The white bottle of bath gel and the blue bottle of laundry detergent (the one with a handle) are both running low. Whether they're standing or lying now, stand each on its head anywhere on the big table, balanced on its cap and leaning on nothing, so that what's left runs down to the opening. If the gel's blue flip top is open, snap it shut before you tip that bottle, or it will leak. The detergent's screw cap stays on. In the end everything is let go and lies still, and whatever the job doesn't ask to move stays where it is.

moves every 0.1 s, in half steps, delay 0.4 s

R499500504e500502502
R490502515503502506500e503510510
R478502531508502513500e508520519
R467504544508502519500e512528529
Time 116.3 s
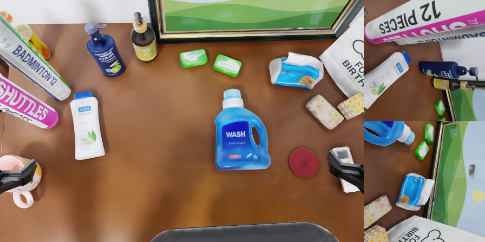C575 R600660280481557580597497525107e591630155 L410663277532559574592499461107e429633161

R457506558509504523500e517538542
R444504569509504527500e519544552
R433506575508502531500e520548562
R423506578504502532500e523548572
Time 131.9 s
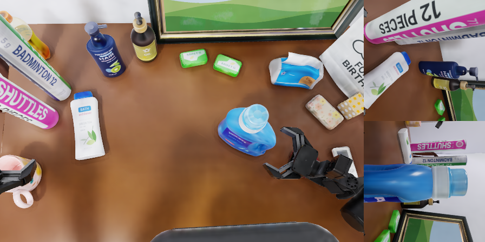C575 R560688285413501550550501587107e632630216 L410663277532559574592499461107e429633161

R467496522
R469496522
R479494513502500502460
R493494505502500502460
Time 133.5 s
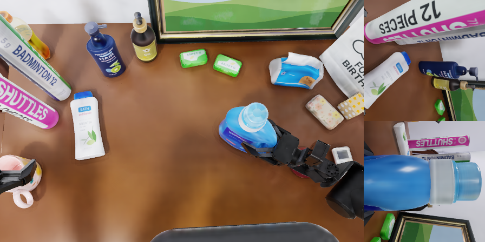C575 R548684292413503550550501587068e631630219 L410663277532559574592499461107e429633161

R499470504
R499484504
R499484504
R499484504
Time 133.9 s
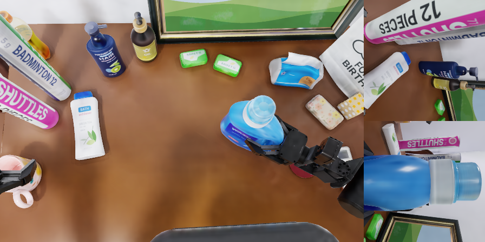C575 R548672291414502550550501586068e637622219 L410663277532559574592499461107e429633161

R499484504
R499484504
R500490502
R500494502
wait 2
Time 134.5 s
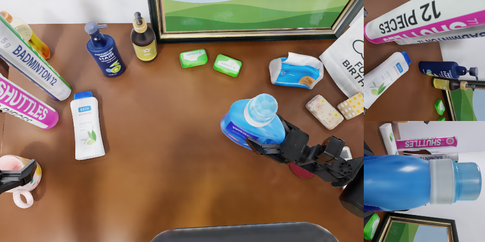C575 R548670292414501550550501586068e637621219 L410663277532559574592499461107e429633161

hold
hold
R500500500539500477490
R500500500579500454490
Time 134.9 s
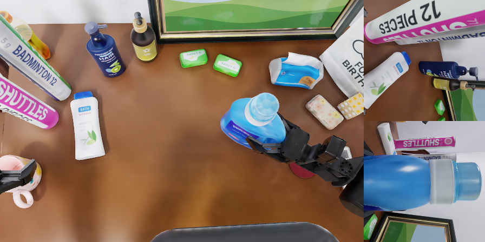C575 R548669292414500550550500586068e638621219 L410663277532559574592499461107e429633161

R505500505592500448490
R507500511592502448490
R507500511592504448490
R505496509592504448490
R503492506593504450490
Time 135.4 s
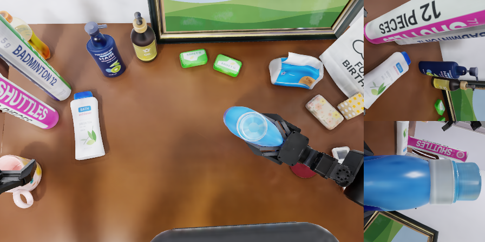C575 R547670291413500549544459580068e638620220 L410663277532559574592499461107e429633161

R502492504591502452490
R500492502591502452490
R500492504591502450490
R502490502591502452490
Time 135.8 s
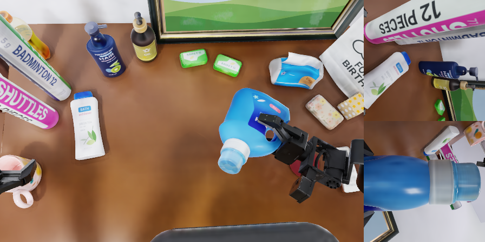C575 R548671292413502549515406530068e640617219 L410663277532559574592499461107e429633161

R502494502593502452490
R500496500591502452490
R502496500591502452490
R504494501593502452490
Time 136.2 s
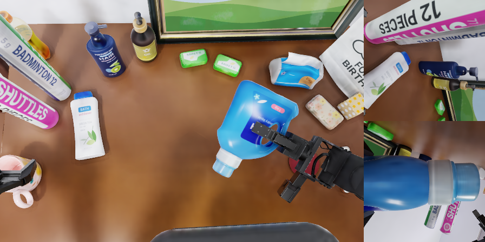C575 R548670292413502549478409464068e641614217 L410663277532559574592499461107e429633161

R504494501593502454490
R504492503556502477490
R505488505516502498490
R500486500
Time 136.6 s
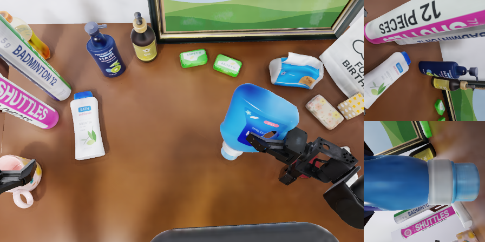C575 R547670292413503549453465419068e639618215 L410663277532559574592499461107e429633161

R500486498
R500486498
R500486498
R500490498
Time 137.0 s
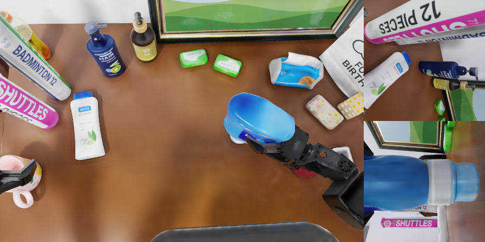C575 R548671292414503550450500414068e638621214 L410663277532559574592499461107e429633161

R500494500
hold
hold
hold
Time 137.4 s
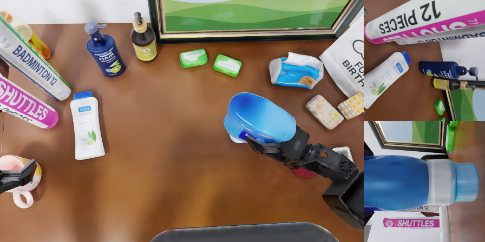C575 R548670292414501550450500414068e638621214 L410663277532559574592499461107e429633161

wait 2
R500508500
R500516500
R500520500
R498516500498500502490
R498510500
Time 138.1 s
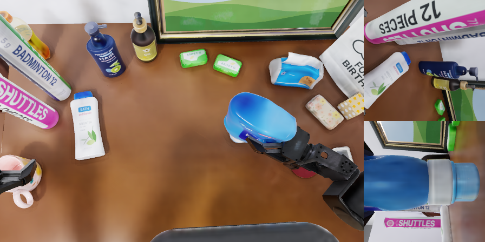C575 R548670292414500550450500414068e638621214 L410663277532559574592499461107e429633161

R500508500
R500510500
R500510500
R498510500
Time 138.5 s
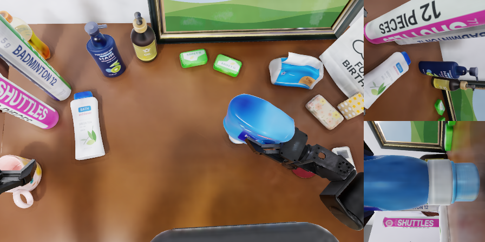C575 R548673292413500550450499413068e636623214 L410663277532559574592499461107e429633161

R500510500
R498506500
R500504500
R498502500500500500540
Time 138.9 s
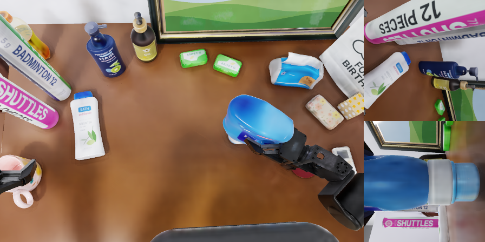C575 R548674292414500550450499414068e636624214 L410663277532559574592499461107e429633161

R498502498500500500540
R500506498500500500535
R501518496496500497516
R501516496
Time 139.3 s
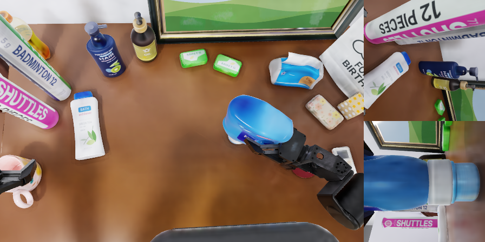C575 R548675292414499550450499414069e635625214 L410663277532559574592499461107e429633161

R501510496
R500506496
R502504498
hold
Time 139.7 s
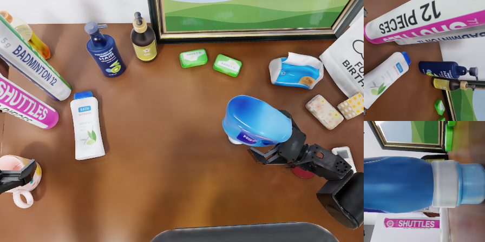C575 R548674293414498550450500414107e635625214 L410663277532559574592499461107e429633161

hold
hold
hold
R513500492e506492497
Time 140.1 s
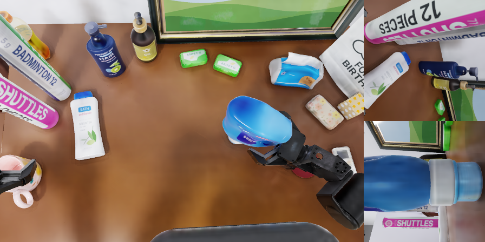C575 R548675292414499550450499414107e635625213 L410663277532559574592499461107e429633161

R549496472e517470490
R586492449e530444484
R605488440e534430486
R596484444e529434490
R564488462e520454496
R526496483e508480499
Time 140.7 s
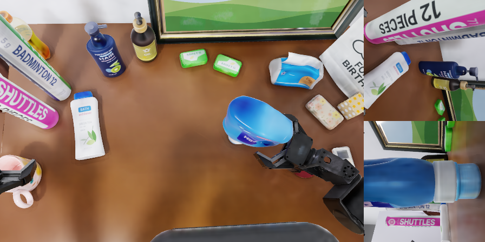C575 R554673289413498550450499413107e637621213 L410663277532559574592499461107e429633161

R506498497
R502500500
hold
hold
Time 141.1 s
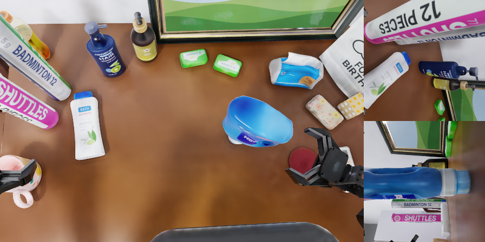C575 R569670280414499550450499414107e642611211 L410663277532559574592499461107e429633161

L500500502e500500500
L501502508502496498500e498502502
L500504518503492496500e499506506
L503508524503490494500e497508510
L504512532503486494500e496510515
L504516536503484492500e494512517
L507518539501482490500e494516519
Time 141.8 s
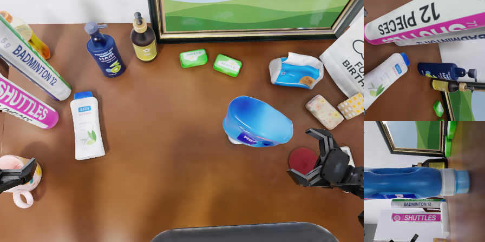C575 R570670279414499550450499414107e643610211 L410664279531558575593499463107e429634161

L509524539499480490500e495516523
L513526541499480488500e495516523
L517534538497478488500e495516525
L518538534493478491500e493518525
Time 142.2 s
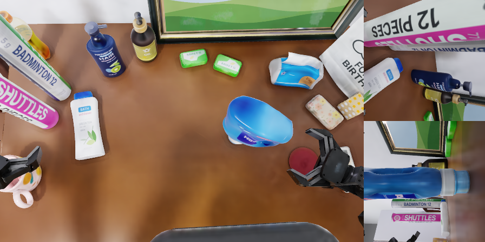C575 R570670279414499550450499414107e643610211 L410666285525555580596495474107e428636164

L526542529489480489500e493518527
L527544525487480492500e494518529
L533548518485482494500e494516529
L538550511481486494500e494516529
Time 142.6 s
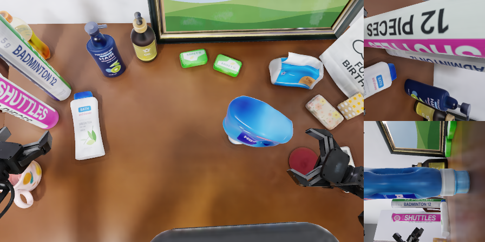C575 R570670279414499550450499414107e643610211 L411672293515555582599488491107e427639168

L539548505479488497500e494516531
L539544503480488501500e494514531
L542542495478492501500e494512529
L543540491478496503500e494512529
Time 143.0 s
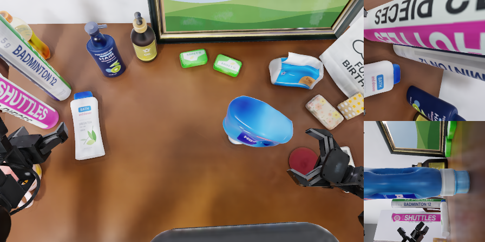C575 R570670279414499550450499414107e643610211 L416681297506563577598482507107e426642174

L537534487481496506500e495510527
L536530485481498506500e497510525
L532526484481500506500e495508525
L526520485483502508500e495508523
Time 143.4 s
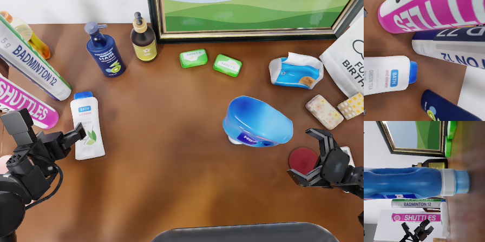C575 R570670279414499550450499414107e643610211 L424690296499574567597485518107e424645180

L522516485485502508500e496506519
L521512487489502505500e498504514
L515508490491504505500e497502510
L509506491493504505500e499502508
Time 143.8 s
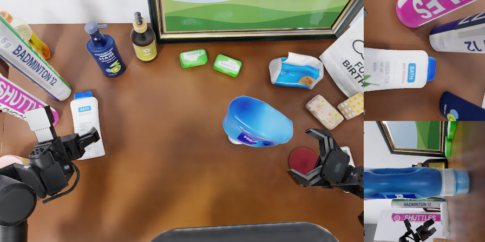C575 R570670279414499550450499414107e643610211 L430696293493583556597493522107e424647184

L505502495e499500504
L504502498e500500500
hold
hold
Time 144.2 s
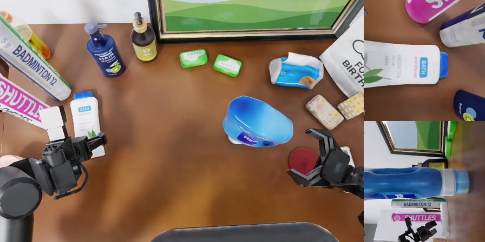C575 R570670279414499550450499414107e643610211 L433698290490587549598499521107e423648187

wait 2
L501512506
L499522510
L499520510
L499518510
L498522514
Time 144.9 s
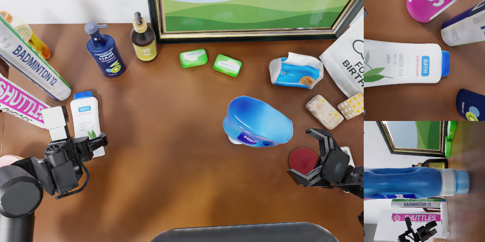C575 R570670279414499550450499414107e643610211 L433699290490587548598500520107e423648188

L497520510
L497520510
L498524514
L498520512
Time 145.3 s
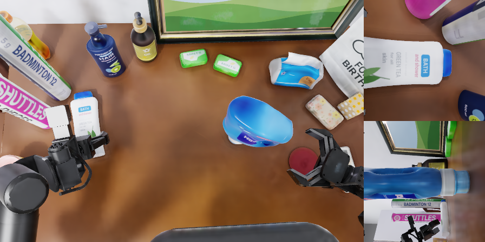C575 R570670279414499550450499414107e643610211 L433703292490587548598500520107e423648189

L497518510
L498520512
L499516508
L499506504500500502460
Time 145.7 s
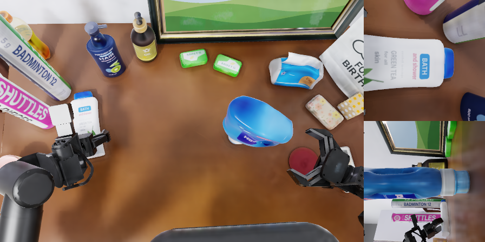C575 R570670279414499550450499414107e643610211 L433707294490587548598500520107e423649191

L498500502500500502460
L500500502500498500460
L500498502500500500460
L500498502500500500460
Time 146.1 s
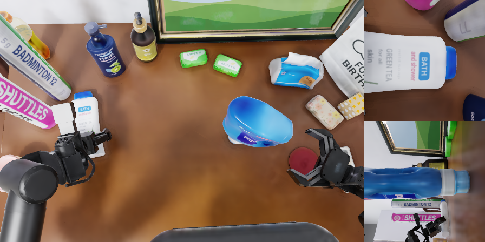C575 R570670279414499550450499414107e643610211 L432711296490587548598501520104e422649193

L500498502502500500460
L500488500
L498476500
L497476504
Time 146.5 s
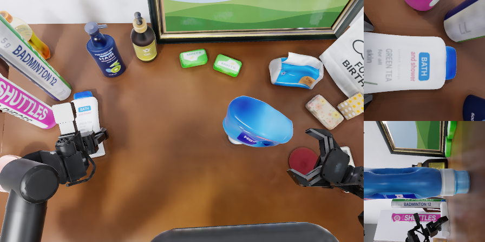C575 R570670279414499550450499414107e643610211 L432711296489587548598501520083e423649193

L497474506
L499470504
L499464506
L497470506
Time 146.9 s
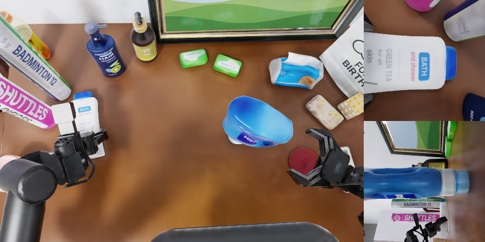C575 R570670279414499550450499414107e643610211 L433709295489587548598501520083e422649193

L499470506
L499468504
L499474506
L499486506
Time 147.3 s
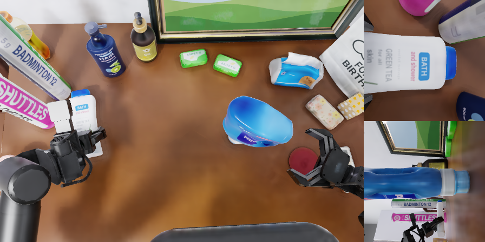C575 R570670279414499550450499414107e643610211 L432704295489587548598501520083e422649193

L499494504
L500496504e492496503
L500496504
L498498500
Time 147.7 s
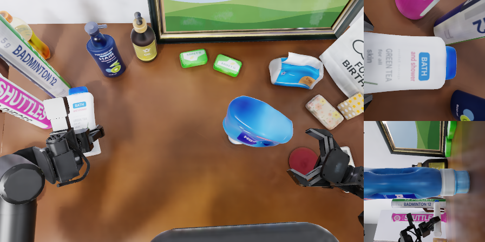C575 R570670279414499550450499414107e643610211 L432700295489587548598501520083e423650194

hold
hold
L500496502
hold
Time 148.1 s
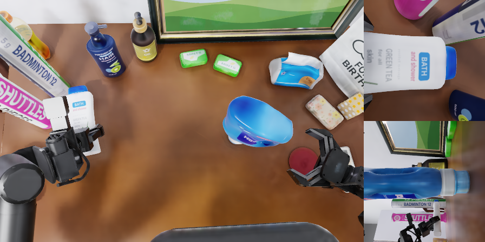C575 R570670279414499550450499414107e643610211 L432700296489587548598501520083e422649194

hold
hold
hold
hold
L504498501500498498490e502502502
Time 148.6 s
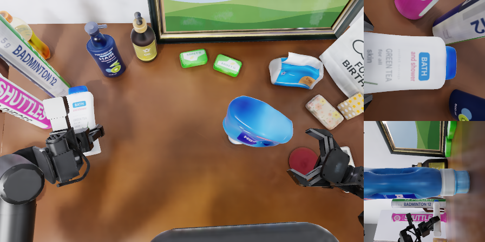C575 R570670279414499550450499414107e643610211 L433699296489587549598501520083e422649194

L515494506503498494490e504502501
L530488514506494487490e506504499
L547482518509492479490e510506497
L561476523511490472490e514506496
L569468524512486466490e517508494
L574462525513482460490e519508492
L575456523512478454490e521508489
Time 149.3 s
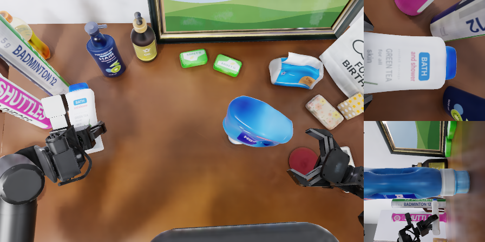C575 R570670279414499550450499414107e643610211 L436697298493586551597494524083e423650194

L573452521508476451490e523508491
L571450517505474447490e525510491
L565450516501470445490e527510491
L560454509497470442490e529510488
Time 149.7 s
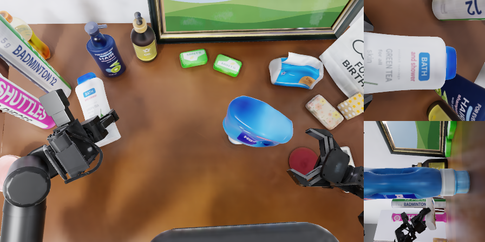C575 R570670279414499550450499414107e643610211 L449689303508580559588467533083e426651193

L557460503492470438490e529508488
L550468498484468439490e529508488
L549476492480470438490e531508490
L551482488476472438490e531508490
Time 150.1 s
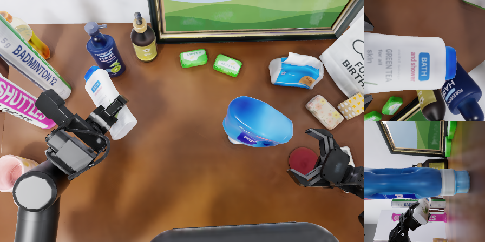C575 R570670279414499550450499414107e643610211 L462679307524572565560437548083e430653191

L548494480470474441490e531506490
L553498475468478441490e529506490
L557502469465482444490e529504490
L560504464463486448490e527504493
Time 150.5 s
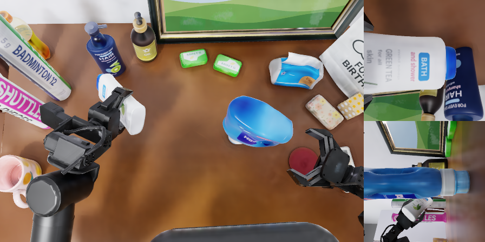C575 R570670279414499550450499414107e643610211 L471673307539566564515426566083e436654189

L562504462464488452490e527504493
L562504460464492456490e525502491
L559502458467496462490e523502491
L556498461471498465490e521502491
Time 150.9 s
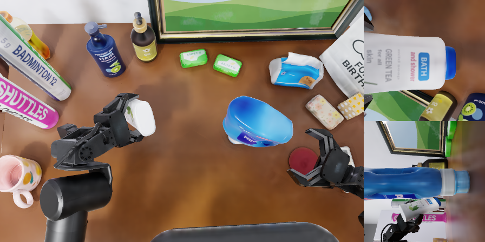C575 R570670279414499550450499414107e643610211 L480673301556561556476448582083e441655187

L550496464476498471490e517500492
L543496470479500476490e513500494
L533494478486502484490e512502499
L523494487493502491490e508500499
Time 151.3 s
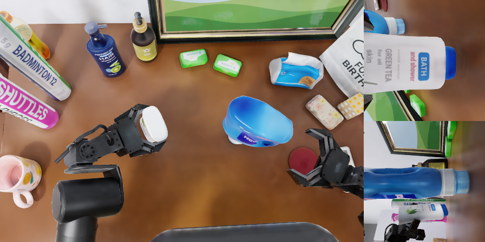C575 R570670279414499550450499414107e643610211 L491674293570556545459480589083e445656186

L513494494e506500499
L508496499
L506496499
L506496499
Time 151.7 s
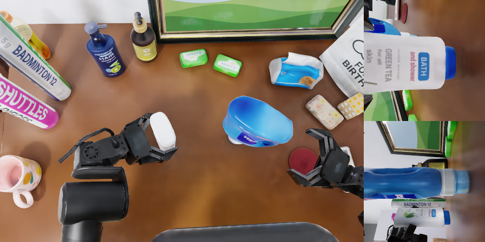C575 R570670279414499550450499414107e643610211 L498674288577551538457498590083e447656185

L506496499
L504498500
hold
hold
hold
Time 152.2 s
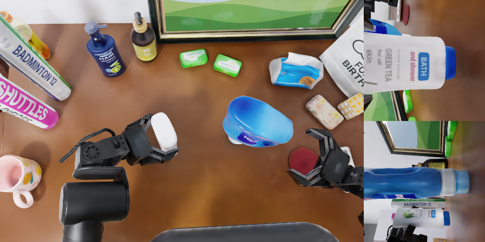C575 R570670279414499550450499414107e643610211 L499674287578550537457500590083e448656185

L502504500
L502510500
L500512500e468494500
L500512500e458492503
L496514499
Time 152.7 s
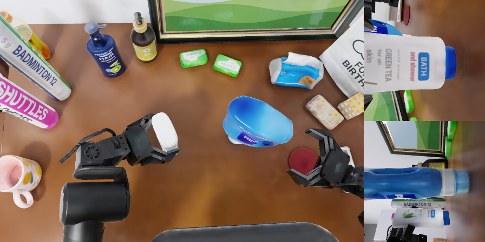C575 R570670279414499550450499414107e643610211 L499674287578550537457499591083e448656185

L498512500
L498510500
L498510500
L498510500e484496500
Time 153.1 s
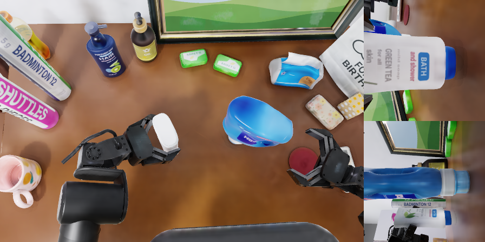C575 R570670279414499550450499414107e643610211 L499676287578550537457500590083e444655185

L498512500e482496500
L498512498
L498510498
L498510500
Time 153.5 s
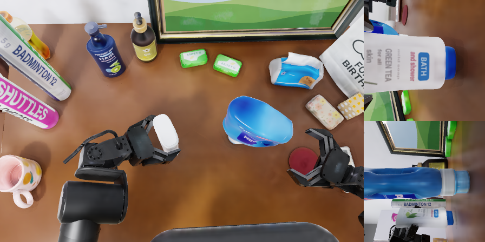C575 R570670279414499550450499414107e643610211 L499677287578550537457500590083e443655185

L498510500
L498506500
hold
L498504500500498500524
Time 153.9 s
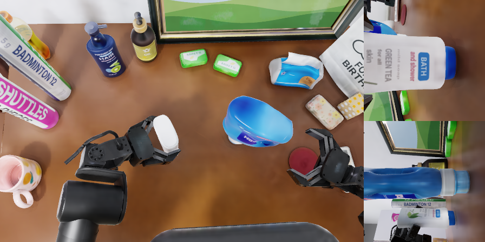C575 R570670279414499550450499414107e643610211 L499679287579550537458500591083e441654185

L498504500500498500524
L498504500498500500522
L498502500498500500508
hold
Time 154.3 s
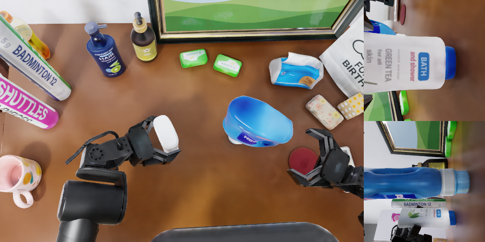C575 R570670279414499550450499414107e643610211 L499679287578550537457499590083e441654185

hold
hold
hold
hold
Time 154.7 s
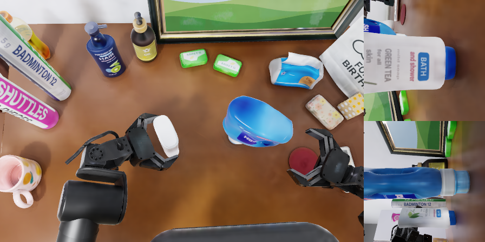C575 R570670279414499550450499414107e643610211 L499679287579550537457500590107e441654184

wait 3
L477482495e497496490
L433440476500498498500e488486471
L402406460e482476456
L416420460502498504500e485478462
L459462481e492488483
L491490495
hold
